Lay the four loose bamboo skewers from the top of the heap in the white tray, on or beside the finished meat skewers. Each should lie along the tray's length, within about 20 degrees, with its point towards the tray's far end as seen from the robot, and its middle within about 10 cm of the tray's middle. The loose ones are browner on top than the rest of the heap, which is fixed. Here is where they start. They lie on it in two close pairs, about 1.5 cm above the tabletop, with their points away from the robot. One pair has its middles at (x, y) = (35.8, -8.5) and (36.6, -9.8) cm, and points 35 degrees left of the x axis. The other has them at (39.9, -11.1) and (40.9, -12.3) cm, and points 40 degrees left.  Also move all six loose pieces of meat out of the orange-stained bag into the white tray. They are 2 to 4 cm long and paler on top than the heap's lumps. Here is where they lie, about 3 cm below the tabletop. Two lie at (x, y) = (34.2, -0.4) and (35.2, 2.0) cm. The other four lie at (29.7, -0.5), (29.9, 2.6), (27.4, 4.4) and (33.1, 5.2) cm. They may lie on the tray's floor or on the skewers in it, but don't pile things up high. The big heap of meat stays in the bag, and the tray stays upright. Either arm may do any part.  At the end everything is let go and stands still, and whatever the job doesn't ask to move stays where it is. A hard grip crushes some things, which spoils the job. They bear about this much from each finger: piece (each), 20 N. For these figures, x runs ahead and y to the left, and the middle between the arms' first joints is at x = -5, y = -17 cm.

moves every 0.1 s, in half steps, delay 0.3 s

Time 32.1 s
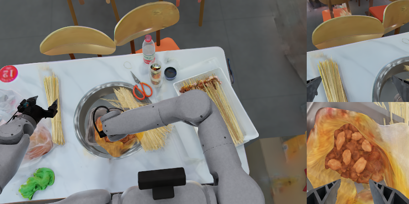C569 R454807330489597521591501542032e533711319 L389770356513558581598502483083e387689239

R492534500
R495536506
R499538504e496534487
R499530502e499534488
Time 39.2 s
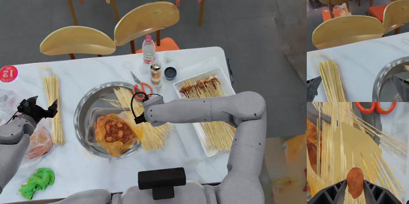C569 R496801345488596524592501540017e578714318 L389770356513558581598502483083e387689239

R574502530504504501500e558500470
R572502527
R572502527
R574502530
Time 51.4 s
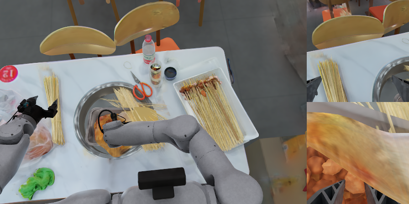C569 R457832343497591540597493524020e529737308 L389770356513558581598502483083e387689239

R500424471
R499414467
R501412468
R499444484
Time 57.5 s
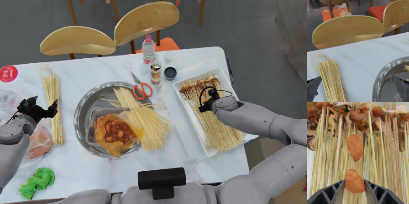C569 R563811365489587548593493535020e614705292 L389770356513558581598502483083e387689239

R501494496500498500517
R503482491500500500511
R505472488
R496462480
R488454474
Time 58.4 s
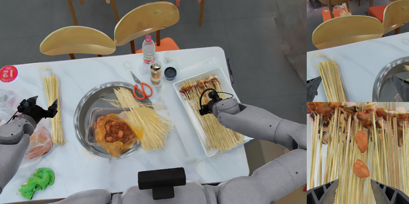C569 R561803359489587548593492535036e616703288 L389770356513558581598502483083e387689239

R419494480499502502500
R420496482499504502500
R419498480497502503500
R419498480497502503500e464524542
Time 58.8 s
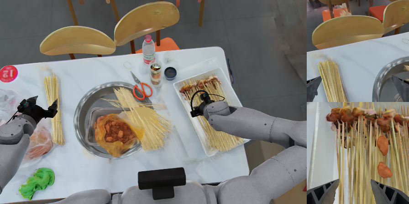C569 R549801356490587548594493532036e613703292 L389770356513558581598502483083e387689239

R419498480499504502500e460528541
R418500476497504505500
R418500476497504505500
R419498480497504503500
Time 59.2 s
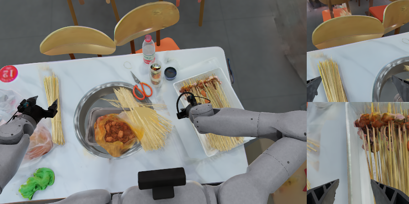C569 R534801353491588547596495528036e606706301 L389770356513558581598502483083e387689239

R419500480497504503500
R420498482499504502500
R421500480497504503500
R421500480497506503500
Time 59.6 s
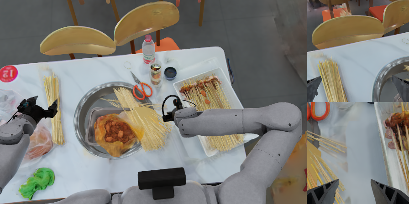C569 R519801349491589546597497524036e596711309 L389770356513558581598502483083e387689239

R422498481497506503500e436532525
R419498480497504503500e435532521
R421500480497506503500
R423500479497506503500
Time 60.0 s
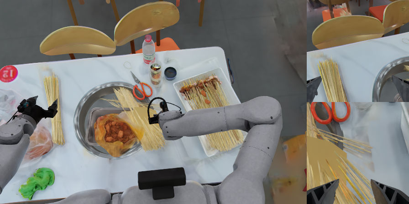C569 R505801346492589544598499519036e584715315 L389770356513558581598502483083e387689239

R421498480497504503500
R421498480499504502500
R421498480499506502500
R420500478497506503500e419498509
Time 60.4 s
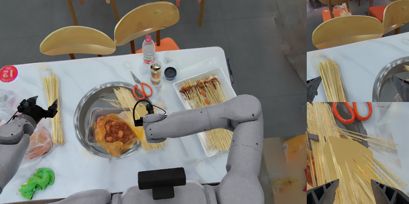C569 R493801342493590543599501515036e572720319 L389770356513558581598502483083e387689239

R423498479497506503500e421492507
R423496485499504502500
R422500483499504502500
R423502481497506503500
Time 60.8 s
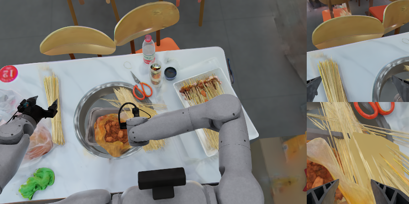C569 R476801338493591542599503510036e556722320 L389770356513558581598502483083e387689239

R427516484497504503500e423500487
R429528494499504502500e424500483
R436530502
R452544508
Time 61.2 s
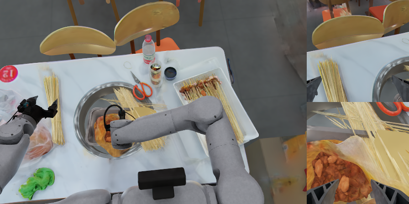C569 R461803335493591540600505506036e542723318 L389770356513558581598502483083e387689239

R469560513
R483562520
R488540510
R494532508
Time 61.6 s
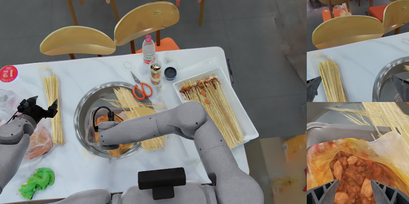C569 R452811338493591541600506505036e531726315 L389770356513558581598502483083e387689239

R497532511
R500532513
R498526509
R498522507
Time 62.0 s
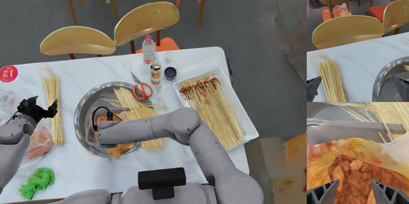C569 R450819341493591541600505505036e527730311 L389770356513558581598502483083e387689239

R500518506e499520488
R501514504e501520489
R502512499
R503512503
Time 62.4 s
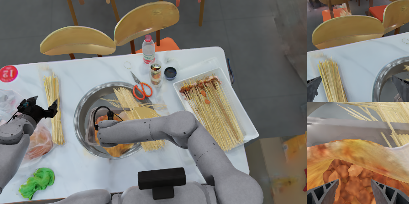C569 R450823343493591542600505506036e526732309 L389770356513558581598502483083e387689239

R500510506
R497510503
R499506502
hold
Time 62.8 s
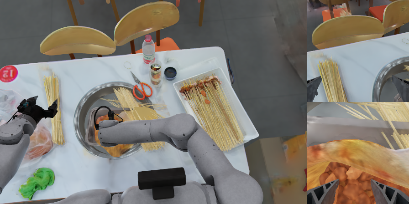C569 R450826344493591541600505505036e526735308 L389770356513558581598502483083e387689239

hold
hold
hold
R499510504
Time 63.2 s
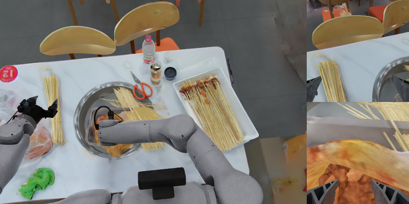C569 R450827344493591541600505505036e525735307 L389770356513558581598502483083e387689239

R500516506
R500518506
R499514504498502501500
R499512504
R499510502
R499510502
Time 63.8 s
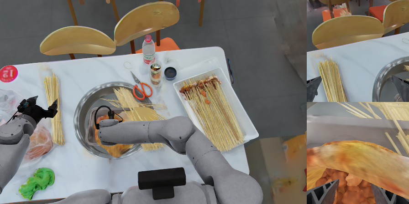C569 R449829345493591541600505505036e524736306 L389770356513558581598502483083e387689239

R499510502
R501508502e499514488
R500504500e502512491
R503506495
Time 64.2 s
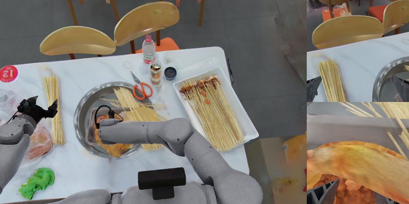C569 R449831346493591540600506504036e522737305 L389770356513558581598502483083e387689239

R505502503
R505500503
hold
hold
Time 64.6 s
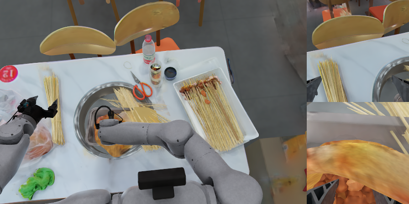C569 R449832346493591540600506505036e522739303 L389770356513558581598502483083e387689239

hold
hold
hold
R500500500500500500495
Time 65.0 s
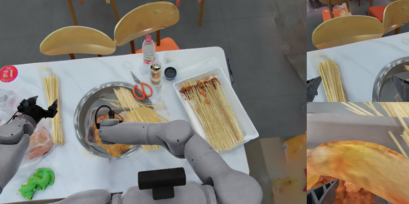C569 R449832346493591540600506504036e522739303 L389770356513558581598502483083e387689239

R500500500500500500495
R500500500500500500492
R500500500500500500492
R498500501500500500492
R498500501500500500492
R498500501500500500492
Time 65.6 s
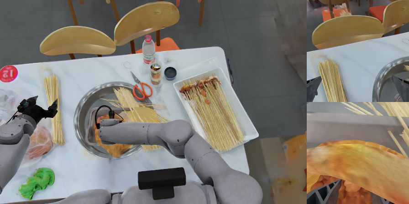C569 R449832346493591540600506504028e523739304 L389770356513558581598502483083e387689239

R498500499500500500492
R499500498500500500492
R500500500500500500495
R500500500500500500495
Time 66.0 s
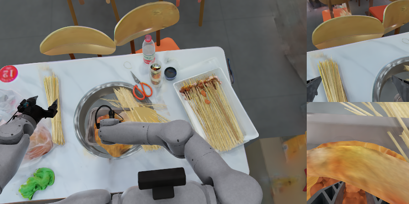C569 R449832346493591540600505504020e522739303 L389770356513558581598502483083e387689239

R502486493500500500506
R502472487
R504446480
R507426475
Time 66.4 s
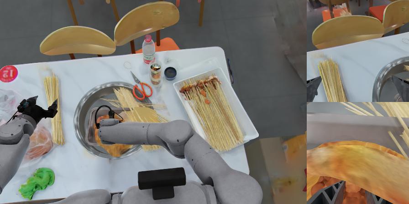C569 R449831345494591540600505504020e523738305 L389770356513558581598502483083e387689239

R505424474
R506432477
R520424475
R533410471
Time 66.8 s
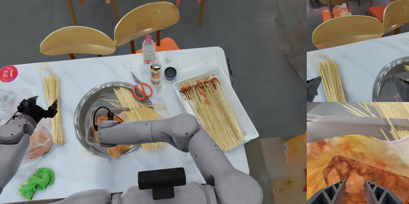C569 R450819340494592540600505504020e529734310 L389770356513558581598502483083e387689239

R523442487
R509480502
R505498503
hold
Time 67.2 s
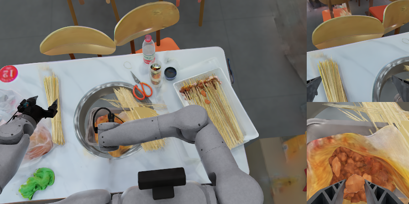C569 R454805334493591540600506504020e534730314 L389770356513558581598502483083e387689239

hold
hold
hold
hold
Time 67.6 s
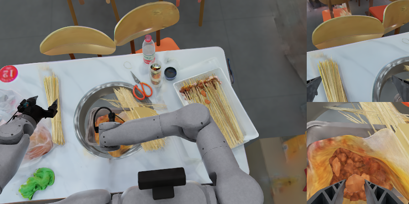C569 R454805335493591540600506504020e537728315 L389770356513558581598502483083e387689239

R529490500502496499500
R556480500
R564478506502496499500
R568486511502496499500e563462523
R573494514502494501500e567458522
R577496521504494499500
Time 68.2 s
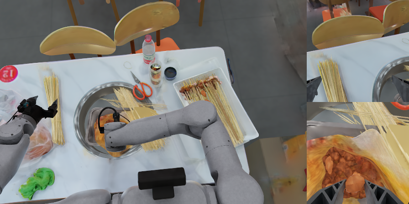C569 R461802334492591540600506506020e542727317 L389770356513558581598502483083e387689239

R578498519504494499500
R578498517502494499500
R579500514502494499500
R578500517502494501500
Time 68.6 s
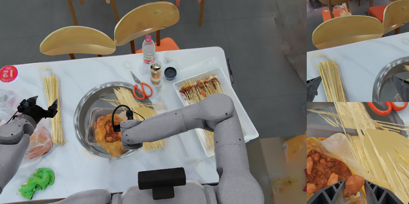C569 R474801336490591541599506511020e555721321 L389770356513558581598502483083e387689239

R579502514502494499500e576472490
R580502516502496499500e573472487
R578498517504494499500
R580500516502494499500
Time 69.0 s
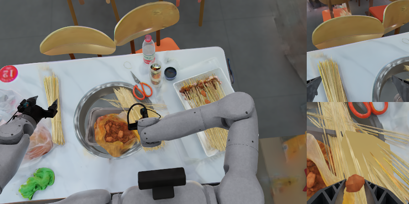C569 R491801339488590541598506516020e572716319 L389770356513558581598502483083e387689239

R577500515502496499500
R580500516502496499500
R577500515502494501500
R580500516502496501500
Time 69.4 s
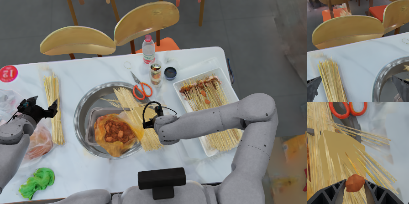C569 R503801341486589542598506521020e585712316 L389770356513558581598502483083e387689239

R581500514502496499500e570492446
R581500514502496499500e567494443
R579502512500498500500
R581502512500496500500
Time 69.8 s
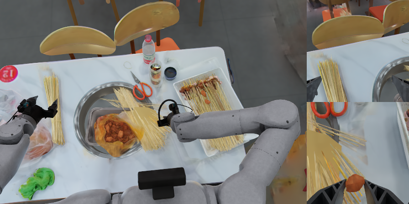C569 R520800344483588543596506527020e600708306 L389770356513558581598502483083e387689239

R579500514502496499500
R581500514502496499500
R579500514502496499500
R584502517502498499500
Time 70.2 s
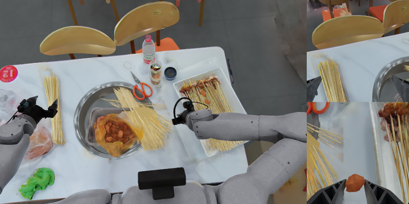C569 R532800346481588543595506530020e610706297 L389770356513558581598502483083e387689239

R582502515502498499500
R580508518
R579514520502500499500
R572516518
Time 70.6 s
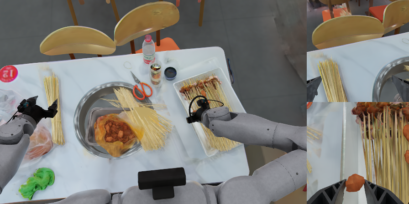C569 R548801349478587543593506535020e618704284 L389770356513558581598502483083e387689239

R551512512500500500500
R529518514
R518526518
R513530515
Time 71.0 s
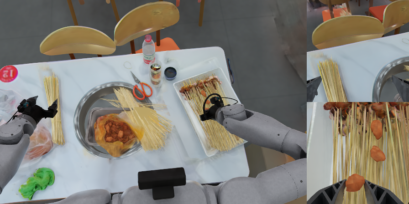C569 R560802352477587544593506536020e621703278 L389770356513558581598502483083e387689239

R509528510
R508524506
R506520505
R503516503
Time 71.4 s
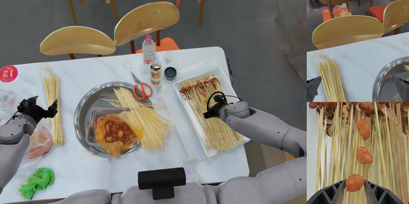C569 R564807356477587545593506536020e620704280 L389770356513558581598502483083e387689239

R503514503e499512502
R503512503e499512502
R505514503
R505514503
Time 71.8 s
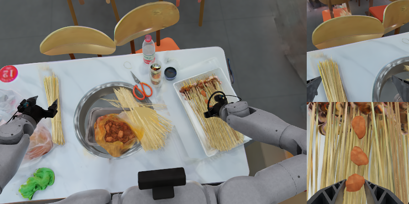C569 R565809357478587545593506536020e619704282 L389770356513558581598502483083e387689239

R501508502
R500504500
hold
hold
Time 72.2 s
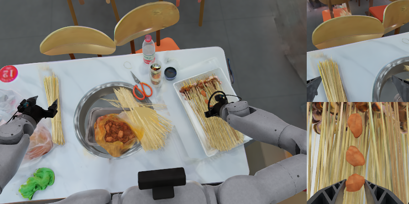C569 R566811358478587544593506536020e619706282 L389770356513558581598502483083e387689239

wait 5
R499498498500498500514
R501494496500498500513
R506484492500500500509
R507474488
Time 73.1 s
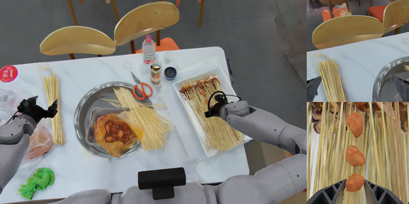C569 R565811358477587544593506537023e619706282 L389770356513558581598502483083e387689239

R501460481
R493450477
R467456479
R446468480
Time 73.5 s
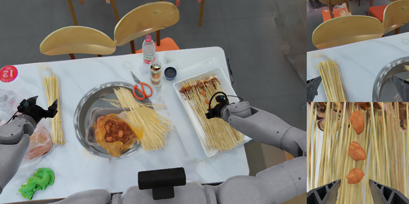C569 R566808355477587543593506537032e621705279 L389770356513558581598502483083e387689239

R427480480501500502500
R420488484
R418494485498498501500
R420498482496498501500
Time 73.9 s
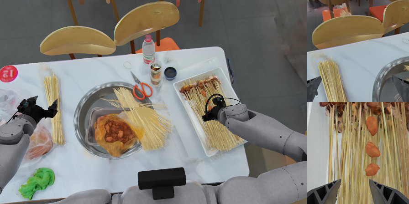C569 R558801350478587544593505535032e621704278 L389770356513558581598502483083e387689239

R418496485497500503500
R418498485
R418498483496498501500
R417500481e464526548
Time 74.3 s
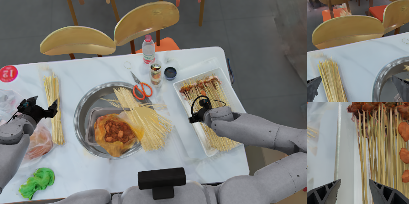C569 R545801348479588543594506534032e617705285 L389770356513558581598502483083e387689239

R418498485499498502500e461530545
R418502478495500504500
R419500480
R418498485499500502500
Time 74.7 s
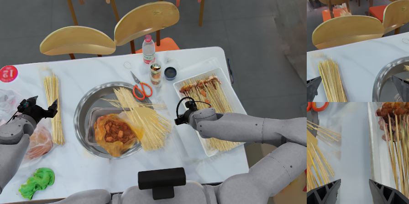C569 R529801345478588541594507533032e610709297 L389770356513558581598502483083e387689239

R420498484497502503500
R420500482
R421498486496500501500
R420500482
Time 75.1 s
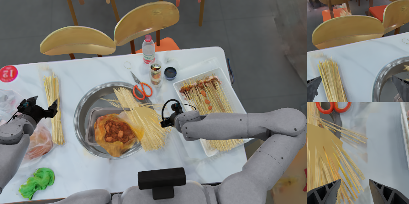C569 R514801342478589539595510531032e600713306 L389770356513558581598502483083e387689239

R419498486499500502500e438532529
R420500482497500503500e438534523
R422500481
R422500481496500501500
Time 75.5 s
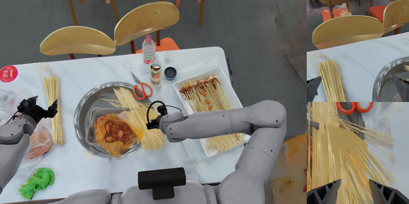C569 R499801339478590538595510530032e588717313 L389770356513558581598502483083e387689239

R420498482496502501500
R420498484497502503500
R420498482
R424498483496500501500
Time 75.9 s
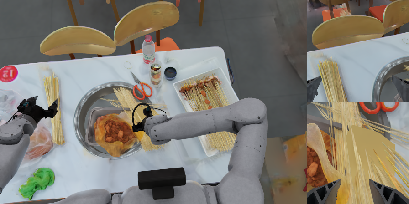C569 R485801336478591536595512528032e575722317 L389770356513558581598502483083e387689239

R422500483496502501500
R421502486
R420504484497500503500
R423516487
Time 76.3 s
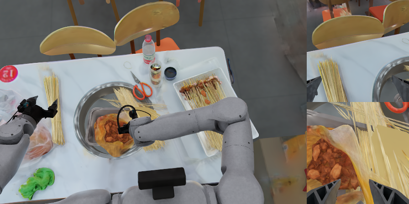C569 R472801334478591534595513527032e563725319 L389770356513558581598502483083e387689239

R427526494496500501500
R432532495
R445544504
R459558510
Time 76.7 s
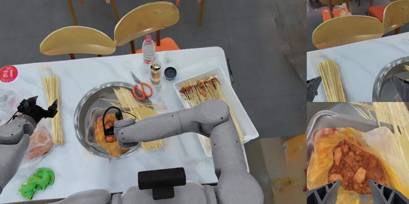C569 R456804332477592533596515525032e548729317 L389770356513558581598502483083e387689239

R470560513
R481540506
R487532506
R490532509
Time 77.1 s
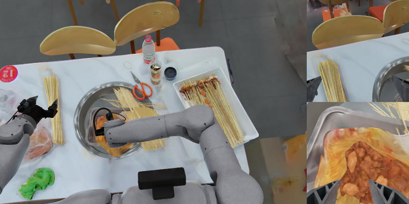C569 R447814334477592532596515525032e538733314 L389770356513558581598502483083e387689239

R495532510
R493526506
R495522506
R497518503
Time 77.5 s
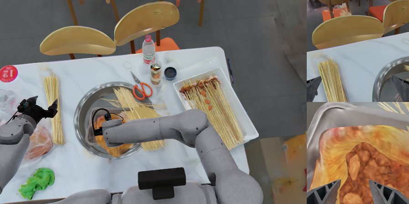C569 R445820336477592532596515525032e534735312 L389770356513558581598502483083e387689239

R497514503
R497512503
R497510503e497514490
R499510502e499514490
